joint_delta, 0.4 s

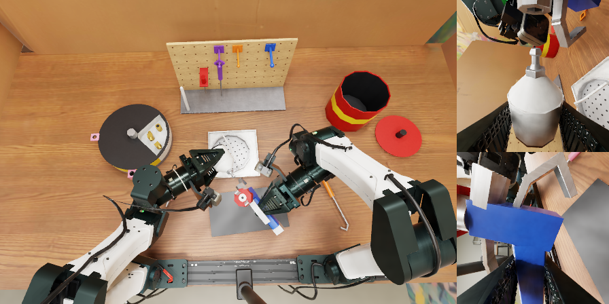R joints 17 98 56 -80 -63 -52, 148 -48 153, -49 78 -39, 45 -16 -88, 28. L joints -16 74 14 52 42 87, 273 52 181, 52 -85 -10, -18 1 -98, 52. Camera 68 26 801, 34 0 -94, -3 -100 -1

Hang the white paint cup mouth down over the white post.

R500500499500500500472 L540549535510543442459
